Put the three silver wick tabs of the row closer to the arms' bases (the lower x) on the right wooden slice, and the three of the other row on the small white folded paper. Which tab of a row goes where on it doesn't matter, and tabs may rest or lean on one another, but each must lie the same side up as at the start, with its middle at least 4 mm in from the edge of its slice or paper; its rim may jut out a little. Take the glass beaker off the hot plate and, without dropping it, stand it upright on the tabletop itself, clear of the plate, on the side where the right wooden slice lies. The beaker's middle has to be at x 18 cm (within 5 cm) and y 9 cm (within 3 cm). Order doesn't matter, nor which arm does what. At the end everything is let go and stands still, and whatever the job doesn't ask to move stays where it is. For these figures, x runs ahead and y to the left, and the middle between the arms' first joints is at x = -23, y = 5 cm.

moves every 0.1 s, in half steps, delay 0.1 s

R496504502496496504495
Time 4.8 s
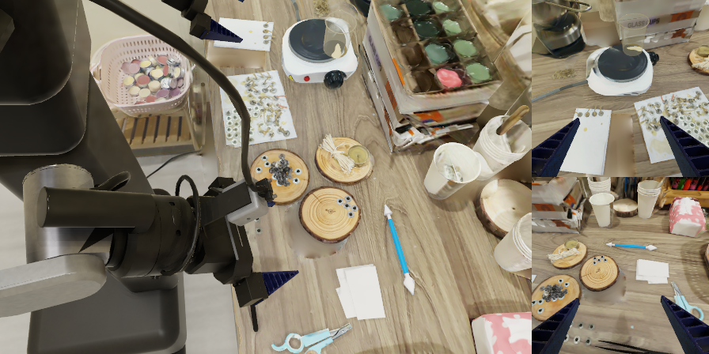C562 R510643303579556524529500404104e396582268 L492644410582557500499502400104e372582407

R492508504494492508495
R489512513487484517484
R483520519481476525486
R481520525480472529476
R477522523476470531483
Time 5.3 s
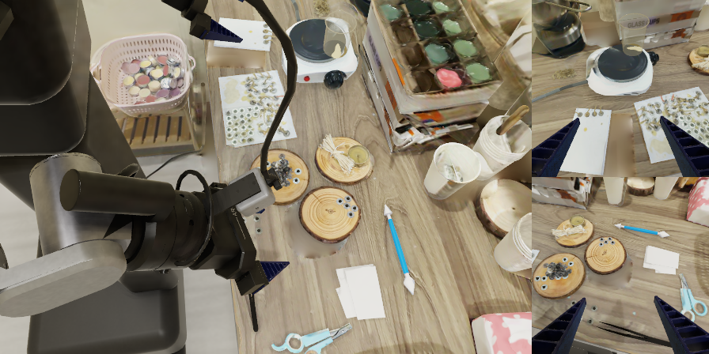C562 R505649305562573527544495410080e405587262 L492644410582557500499502400104e372582407

R479520525476468531475
R480522527478468531483
R479524525478468531475
R477526523476468533483
R481526521476470531477
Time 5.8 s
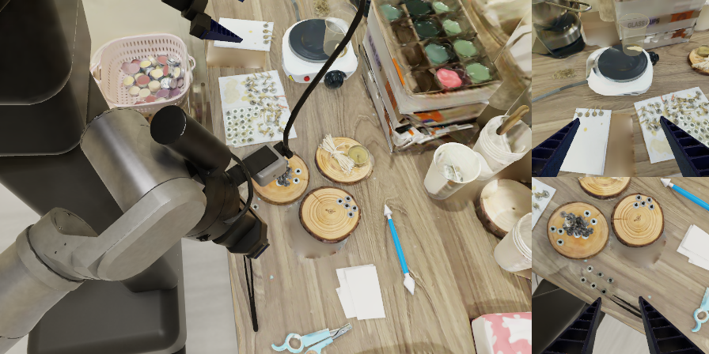C562 R498656310529593521569495427041e429599259 L492644410582557500499502400104e372582407

R483526521478470531484
R485532517483478523485e589510511
R491534513487486515492e566498498
R490534505492492508500
R496528502
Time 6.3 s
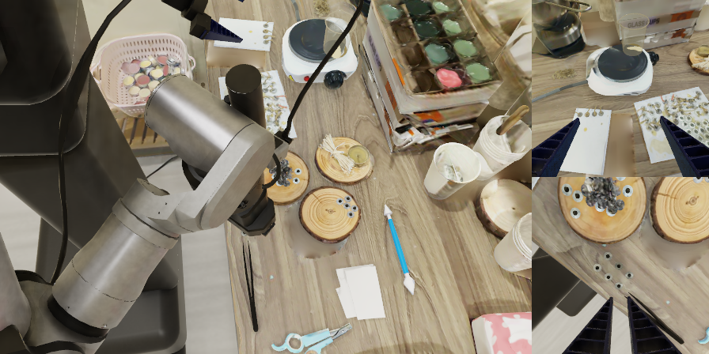C562 R495663315509599512580500440020e449604262 L492644410582557500499502400104e372582407

R498518498
R498508496e509494489
Re511494489
hold
hold
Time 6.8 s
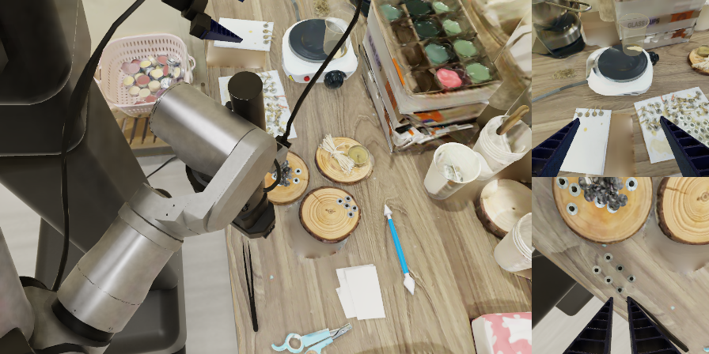C562 R494665314508599511580500440020e450603261 L492644410582557500499502400104e372582407

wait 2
R500504500
R500508500
R500510500
R500510498e517490483
R498512498e521488481
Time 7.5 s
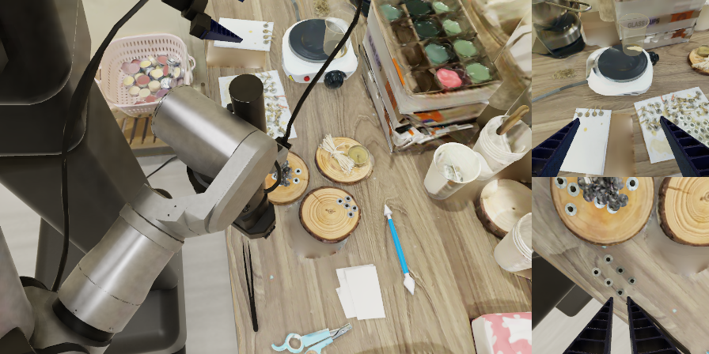C562 R494667315508599512580500440020e451603261 L492644410582557500499502400104e372582407

R502510498
R498510500
R500510500
R500510498e513492489
R500510498e517490487
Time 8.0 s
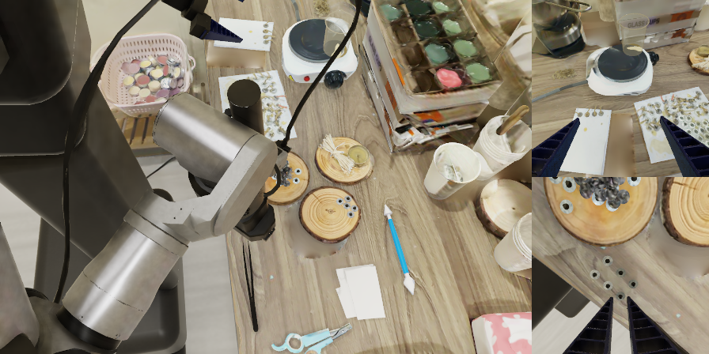C562 R494670315508599512580500440020e453601258 L492644410582557500499502400104e372582407

R500508498
R498506500
R500506498
R500500500
hold
hold
hold
hold
R500502500
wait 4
R500502500500500500488
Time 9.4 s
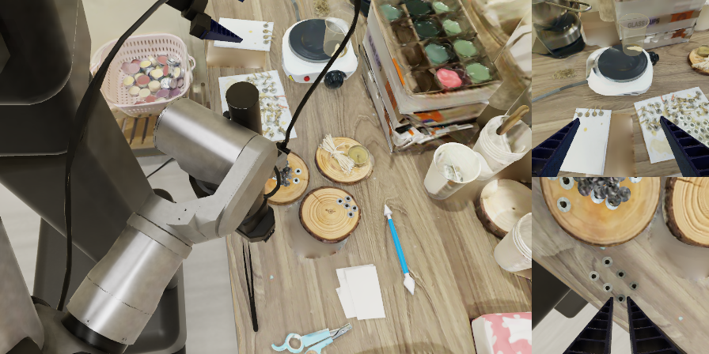C562 R494670315508599511580500440019e455600257 L492644410582557500499502400104e372582407

R500502500500500500488
R500500498500500500493
hold
R500494498e517490489
R500486498e521488485
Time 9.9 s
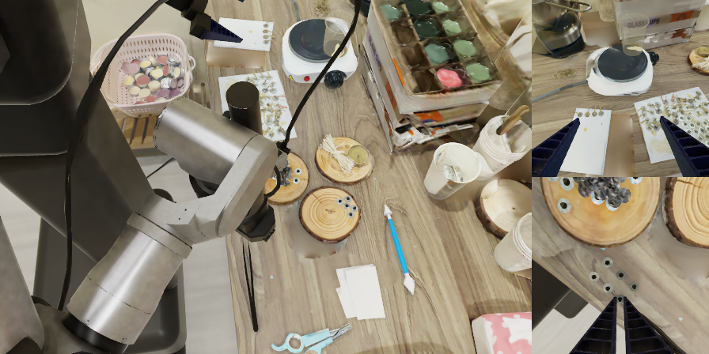C562 R494670314508599511580500440011e455600257 L492644410582557500499502400104e372582407

R502476502500498500504
R500472502
R502482502
R504492502e510494493
Re508494494
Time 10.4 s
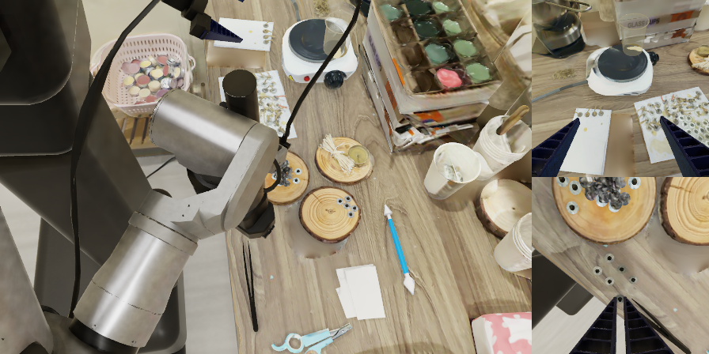C562 R494666314508599511580500440011e458598255 L492644410582557500499502400104e372582407

hold
hold
hold
R506490502
R512482503
R547484507
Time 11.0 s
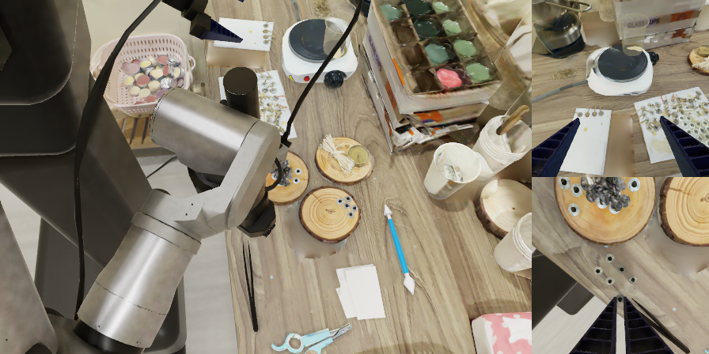C562 R495665315508599511581501441011e462597256 L492644410582557500499502400104e372582407

R575490514e567486514
R597496514e581480519
R605500514
R589502515
R575500512
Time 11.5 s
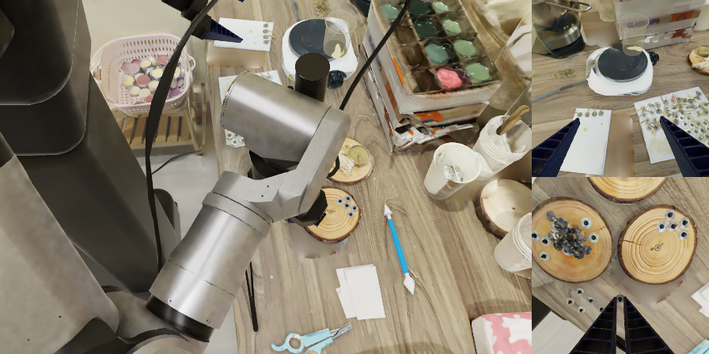C562 R516664319508599511581500441011e476595261 L492644410582557500499502400104e372582407

R548508507e537484514
R534516504e526486506
R516520499
R506520500
R502512500
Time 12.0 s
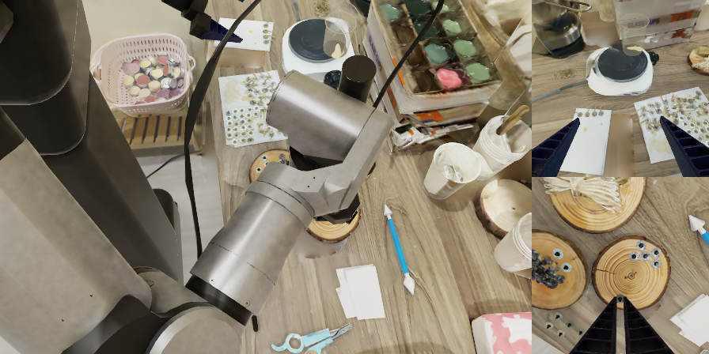C562 R524667320508599512580501441011e482593264 L492644410582557500499502400104e372582407

R502504498
hold
hold
R500500500500500500514
R500498500500500500509
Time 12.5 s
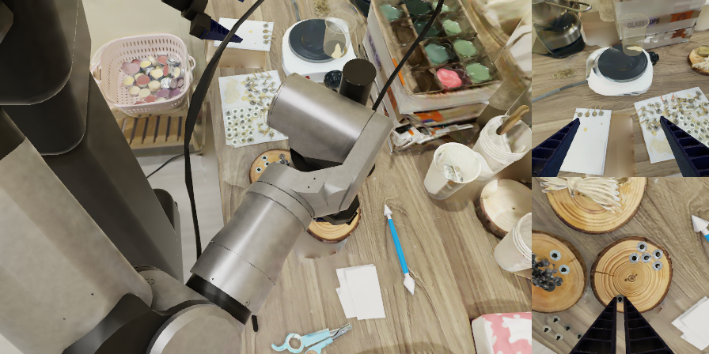C562 R524667320508599511580500441014e482593264 L492644410582557500499502400104e372582407

R496488498500500500505
R494478498
R462478500
R432484500
R402494500e466500464
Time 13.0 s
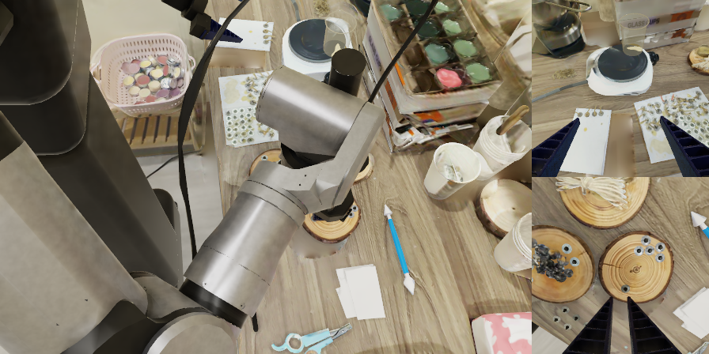C562 R517663320508599511580500440020e479593261 L492644410582557500499502400104e372582407

R392500500e464498462
R400502500
R414504499
R444516499
R462530500
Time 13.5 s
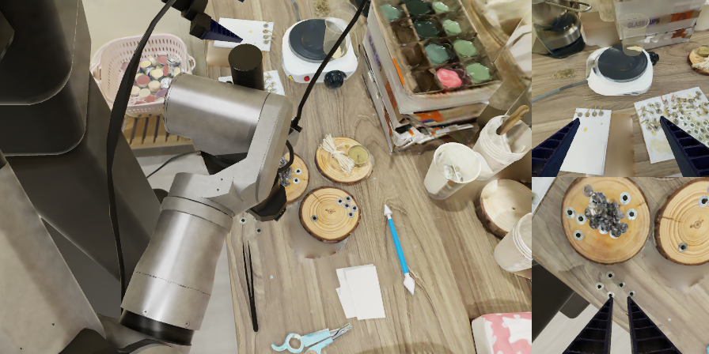C562 R496665320508599511581500441020e471594255 L492644410582557500499502400104e372582407

R484530499e498498494
R490524499e506494496
R500514498
R500510498
R502508500
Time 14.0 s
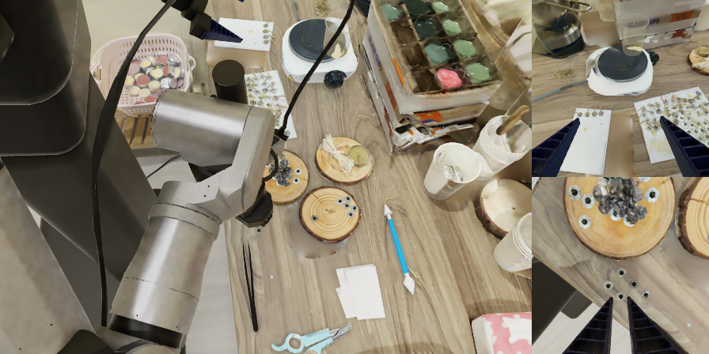C562 R494670320508599512580501441020e470594255 L492644410582557500499502400104e372582407

R500506500
R498504500
hold
hold
hold
R498502500500500500487
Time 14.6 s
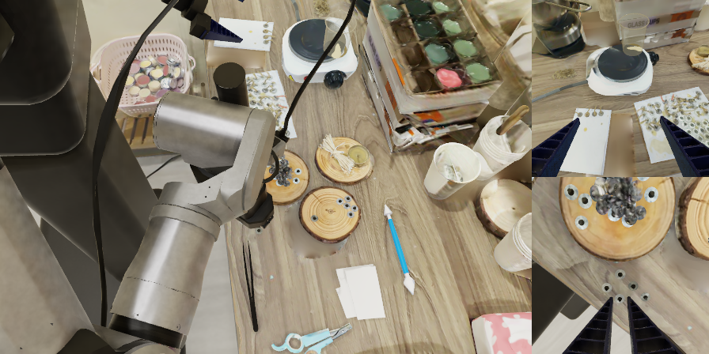C562 R494670320508599512580500441020e470594255 L492644410582557500499502400104e372582407

R498504500500500500487
R496502500500500500494
hold
R496494498
R496488498
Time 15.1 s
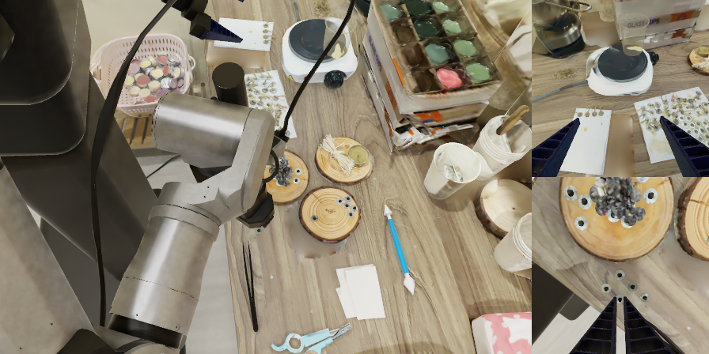C562 R494670320508599512581500441011e470594255 L492644410582557500499502400104e372582407

R500478500
R504472500
R506480502e518488497
R504492502e514492497
hold
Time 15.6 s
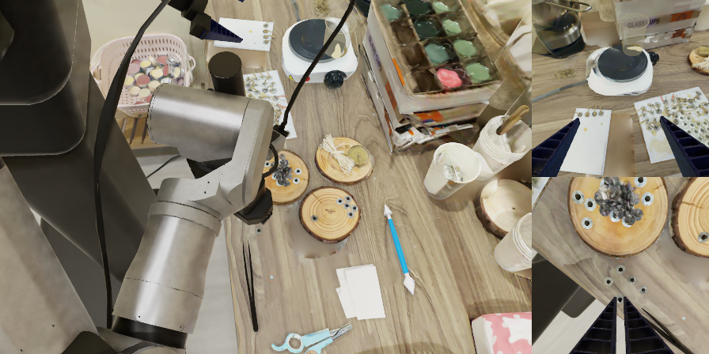C562 R494666320508599511580500441011e471593254 L492644410582557500499502400104e372582407

hold
hold
R506490502
R512480501
R550482507
R581490513
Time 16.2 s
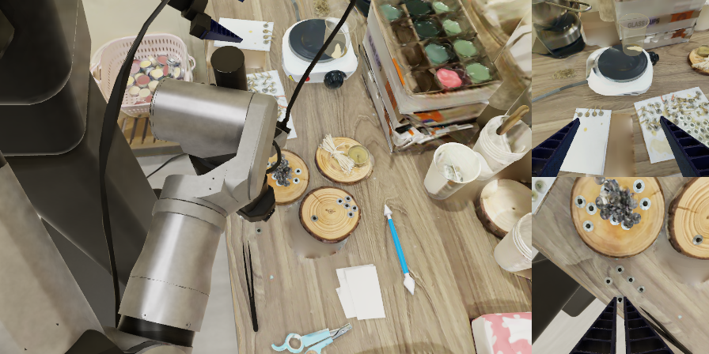C562 R497664320507599512581501441011e475592256 L492644410582557500499502400104e372582407

R605496516
R609498516e562480534
R599498512e554480533
R585498509
R554510507
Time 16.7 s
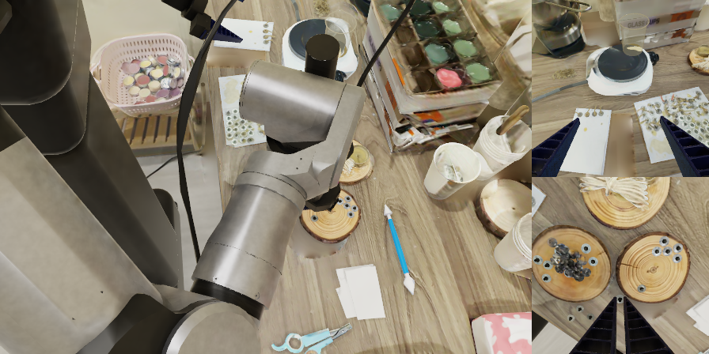C562 R520664324508599512581500441011e486589262 L492644410582557500499502400104e372582407

R538516506
R516520501
R508518502
R502512500
R500504498
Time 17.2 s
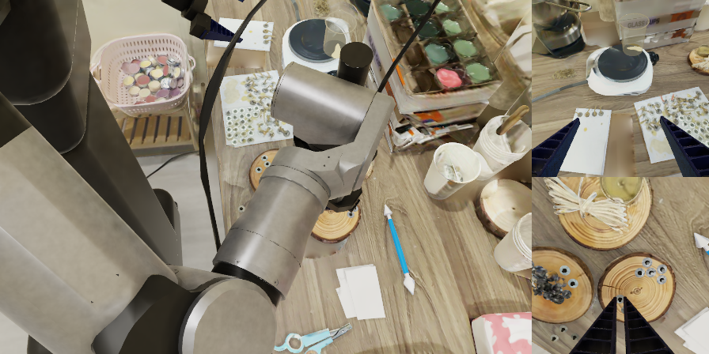C562 R525667325508599512580500441011e488589266 L492644410582557500499502400104e372582407

hold
hold
R500500500500500500509
R500500500500500500509
R496488498500500500506
